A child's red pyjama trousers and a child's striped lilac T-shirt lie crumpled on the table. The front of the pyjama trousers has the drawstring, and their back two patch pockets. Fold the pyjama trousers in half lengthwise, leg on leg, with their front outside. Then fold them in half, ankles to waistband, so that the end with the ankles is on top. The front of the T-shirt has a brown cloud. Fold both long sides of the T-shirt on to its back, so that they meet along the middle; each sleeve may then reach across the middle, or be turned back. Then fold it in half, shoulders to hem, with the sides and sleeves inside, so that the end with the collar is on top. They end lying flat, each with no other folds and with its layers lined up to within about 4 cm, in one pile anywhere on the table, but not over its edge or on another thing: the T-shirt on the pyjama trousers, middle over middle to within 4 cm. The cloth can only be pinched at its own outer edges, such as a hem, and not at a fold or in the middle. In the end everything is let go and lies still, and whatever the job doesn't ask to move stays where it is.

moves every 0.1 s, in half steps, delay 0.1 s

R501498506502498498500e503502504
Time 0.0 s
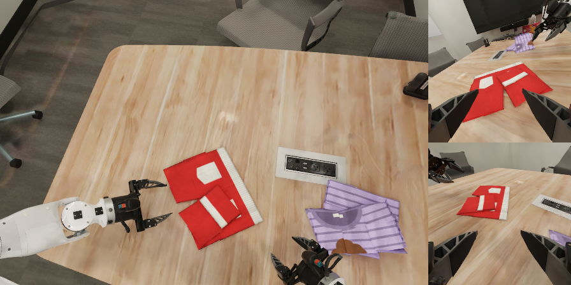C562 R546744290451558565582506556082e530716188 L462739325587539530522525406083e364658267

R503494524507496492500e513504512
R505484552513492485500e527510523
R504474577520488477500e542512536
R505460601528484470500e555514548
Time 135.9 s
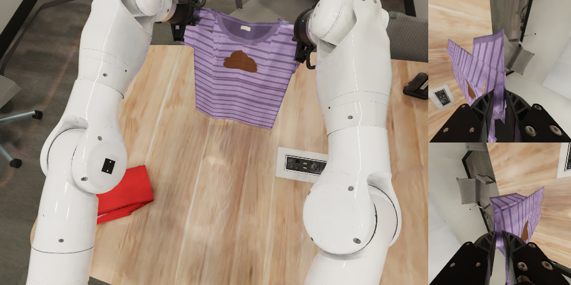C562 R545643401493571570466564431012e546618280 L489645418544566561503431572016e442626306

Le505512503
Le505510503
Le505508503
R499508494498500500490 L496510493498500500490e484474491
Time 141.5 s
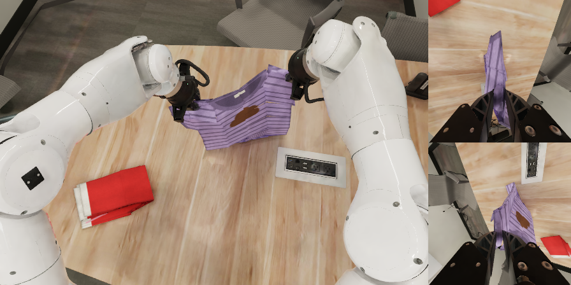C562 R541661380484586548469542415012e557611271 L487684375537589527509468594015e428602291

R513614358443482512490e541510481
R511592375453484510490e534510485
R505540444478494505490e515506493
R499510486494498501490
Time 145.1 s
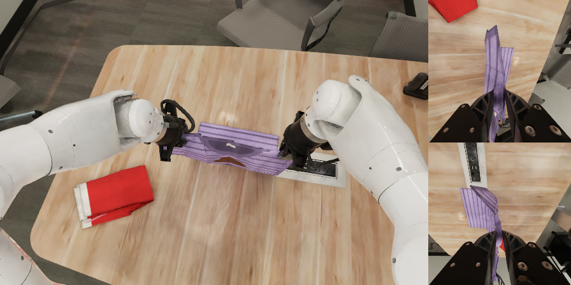C562 R536688338471596506483501401012e569608259 L479693354538586534508461592015e416594278

R495512478 L495514477
R495514478 L495514477
R497516478 L495516478
R497520476500498500490 L495518477
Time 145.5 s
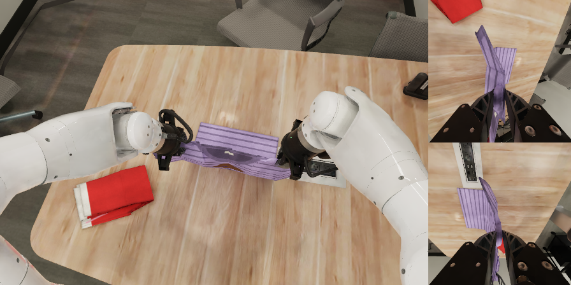C562 R535691334471596506483501401012e571608256 L478696349538586534508460591015e415593277

R497520476 L495518477
R495516478 L495516478
R496516480 L497516478
R496518480 L497516478
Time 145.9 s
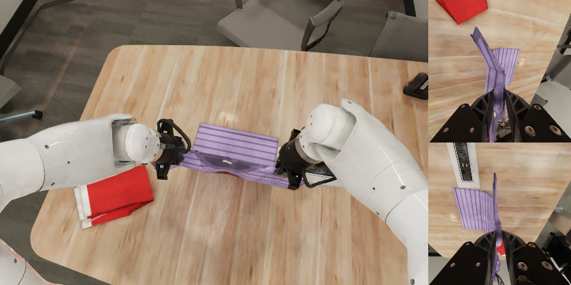C562 R534695329471596506484501401012e573608254 L477700345538586534508460591015e413593276

R497520478 L497518478
R497518476502498498490 L497518478
R496516480 L498518480
R496516480 L497518478
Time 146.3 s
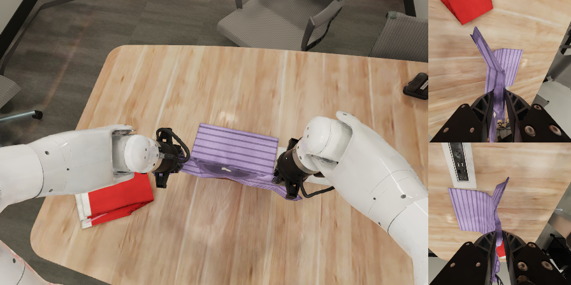C562 R533699325472596506485502401012e574608252 L476703341538586534508460591015e413594276

R497518478 L497520478
R497520476 L497522476
R495520478 L497522476
R496518480 L497518478
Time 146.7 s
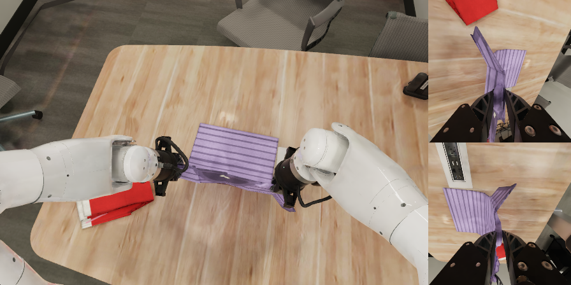C562 R532703321472596506485502401012e576609250 L475707337538586535508460591015e412594277

R498518480 L497518478
R498518480500498500490 L497520478496500499490
R495520478 L497522476494500499490
R495520478 L497520478494500499490
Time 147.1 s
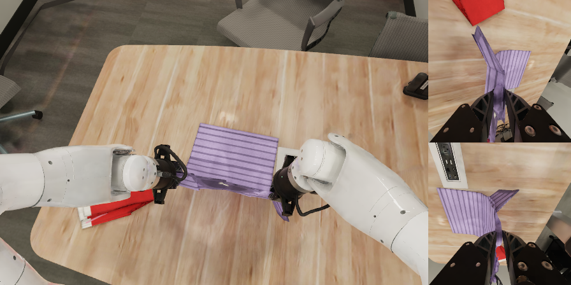C562 R532707317472596506486502401012e578610248 L474711333538587533508461592015e412595278

R497518478 L500518480
R498516480502498498490 L498518482494500499490
R496518480 L497520478492500500490
R495520478 L497522478492500502490
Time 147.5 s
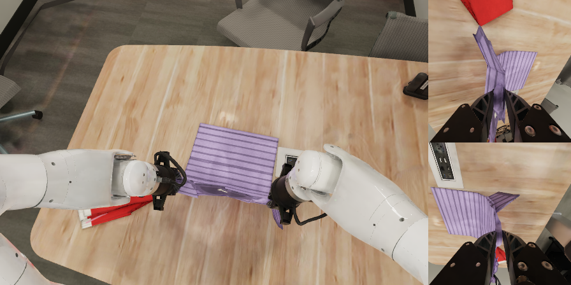C562 R531710314473596506487503401012e579611247 L473715329537588530508465593015e412596279

R495520478 L499522478492502502490
R496520480 L498520480492502502490
R498520480500498500490 L498518482492500500490
R497522476 L498520480492500500490
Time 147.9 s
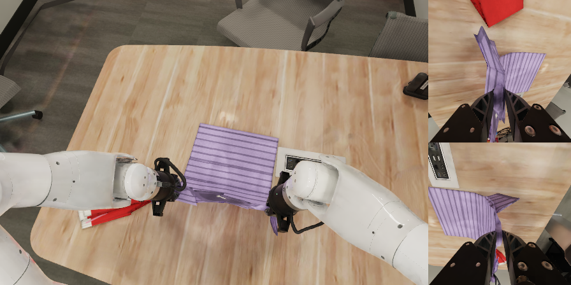C562 R530714310473596507488504401012e580612246 L473719325536590525509470595015e413597281

R495522477 L498522480492500502490
R495522477498498498490 L497522478492500502490
R495520478 L498518480492502502490
R495522478 L498520480492502502490
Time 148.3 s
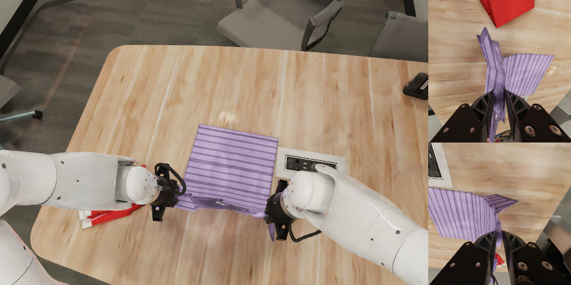C562 R529718306473596506489503401012e581613246 L472723322535592520509476597015e414598284

R497522478 L498520482492500502490
R497522476500498500490 L498520480492500500490
R495522477 L498520480492500500490
R495522477 L498520482492500502490
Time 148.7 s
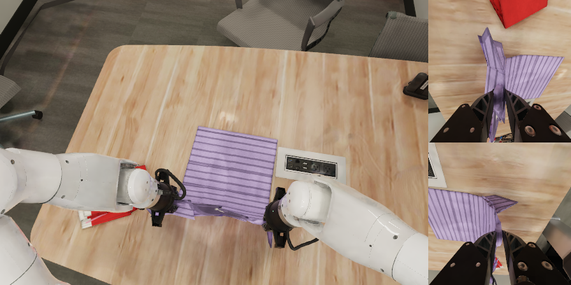C562 R528722302473596506490504401012e582614246 L471728318534593515509481598015e414600286

R495522478498498498490 L499520484
R495522478 L499520484496502501490
R495522477 L497520478
R497522474498498498490 L497520478496500499490
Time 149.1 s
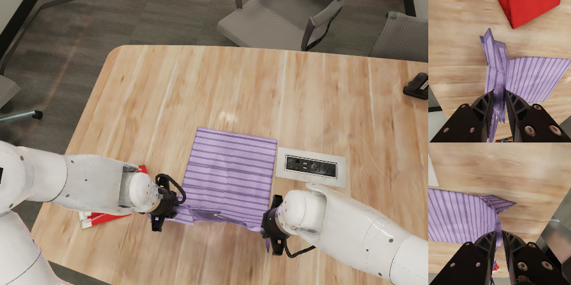C562 R527726298474596506491503400012e583615246 L471732315533594511509485598015e415602289

R497520478 L498520480
R495520478498496498490 L498520482496500501490
R495522477 L498520480494500501490
R495524477496498499490 L498522480
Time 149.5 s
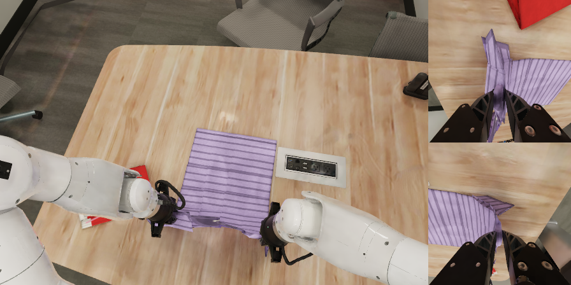C562 R527730294475597504493502400012e583616247 L470736311533594509509488599015e416604291

R497524476 L498522482496502499490
R498520480498498498490 L498520480
R495520478 L498518482496500501490
R495520478498496498490 L498520482
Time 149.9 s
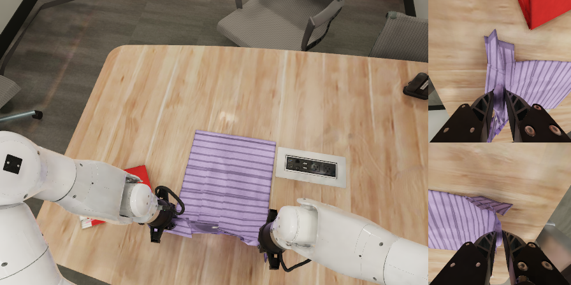C562 R526735291475597502494501400012e583618249 L469740308532594506510490599015e417607294

R497522474 L498522480496500501490
R497522476498498498490 L497522478
R495520478 L500518482496502499490
R498512488 L499510488498502498526
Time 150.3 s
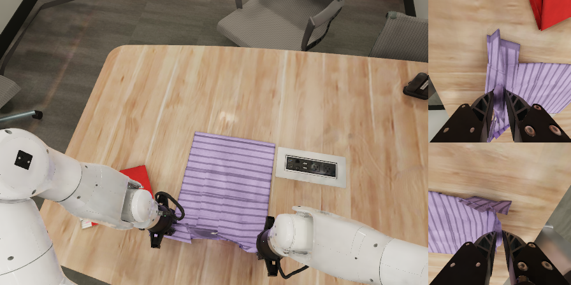C562 R525739287476597501496500400012e583619251 L468744305532595504509492599015e418610296

R499504494 L501502496500500500526
L502500498500500500519
hold
hold
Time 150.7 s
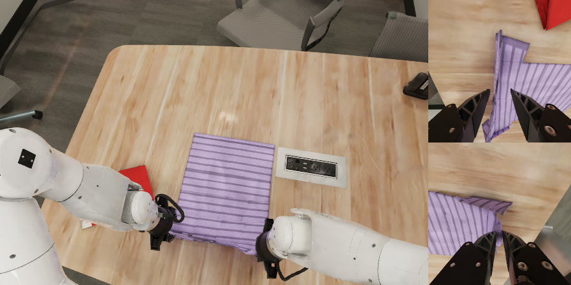C562 R525740286476597500497499400012e583620252 L468745304532595504509493599039e418611297

hold
hold
R500510492498498498490 L502492500
R499520484498496498490 L502486502
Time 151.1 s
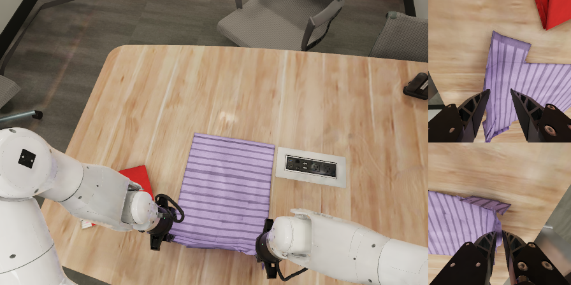C562 R525740285476597500497499400012e583620252 L468745304532595503510493599039e418610297

R496524482497496496490 L501482504
R496522480495496497490 L500482502
R494522481 L500482502
R496524482498496498490 L500482502
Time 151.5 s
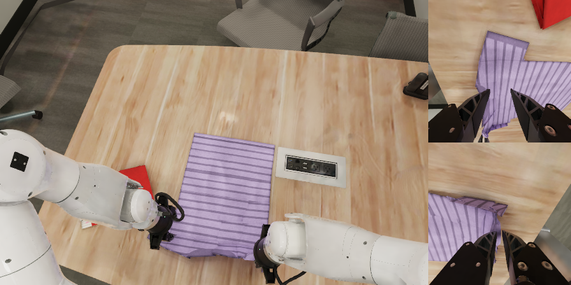C562 R524745282478598497499497400012e582622256 L469742304532595503510493599039e417608295

R496524480497496496490 L499482504
R496522482497496496490 L499484504
R494522481 L499484504
R495524478495496497490 L500482502
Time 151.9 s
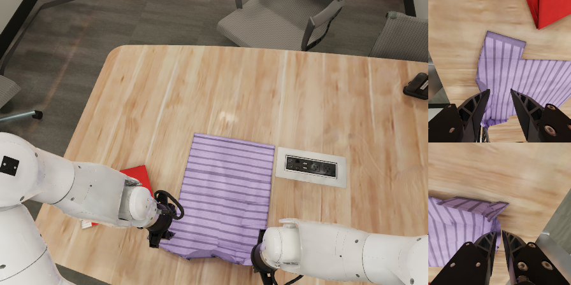C562 R523749279480598496502496400012e581624259 L469739304532595503510493599039e416606292

R499524474495496497490 L500482502
R499522478495498497490 L500484502
R500516480 L500490502
R503510483495500497523 L500494502500498500495
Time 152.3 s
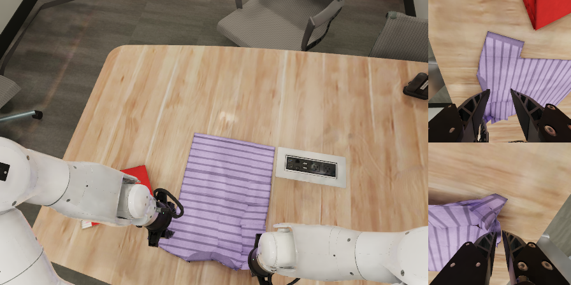C562 R522753277482598495504496400012e580627262 L469736304532595503510493599039e415603290

R505506487496500499523 L500498500500498500495
R502504491498500500517
hold
hold
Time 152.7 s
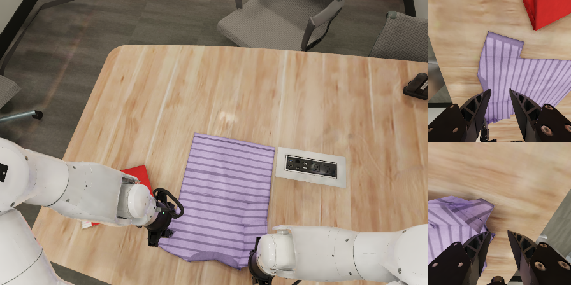C562 R523754275482598493504494400033e579628263 L469735304532595503510493599035e415603290

hold
hold
R501494504
R502486508
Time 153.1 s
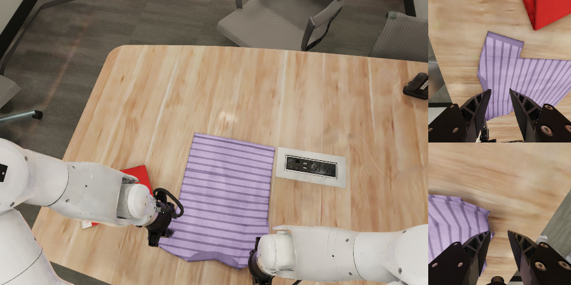C562 R523754275482598493504494400033e579627263 L469735304532595503509493599035e415603290

R503482514
R501484512
R500488510
R500488510
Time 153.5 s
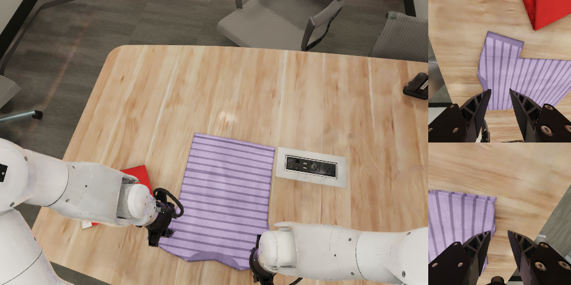C562 R523751276483598493504493400033e579625261 L469735305532595503509493599035e415603290

R500488510
R500488510
R500490510
R500490510
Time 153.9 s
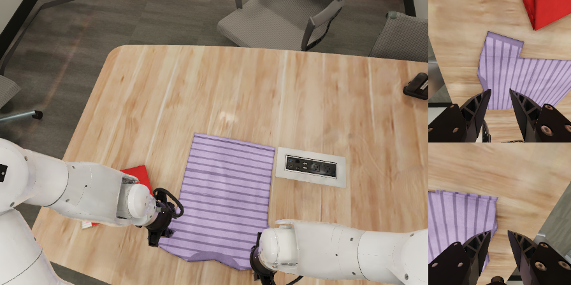C562 R523749277483598493504493400033e579624261 L469735305532595503509493599035e415603290

R500492510
R500492510
R500492510
R500490510
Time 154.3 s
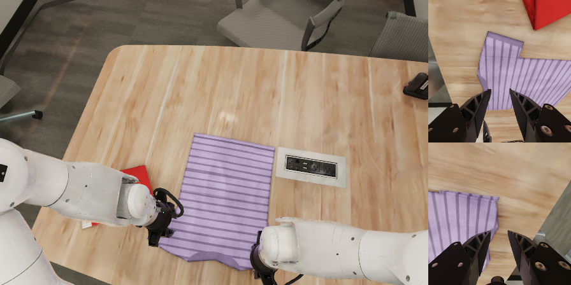C562 R524748278483598492504493400033e579623260 L469735305532595503509493599035e415603290

R500490510
R500490510
R500492508
R500492508
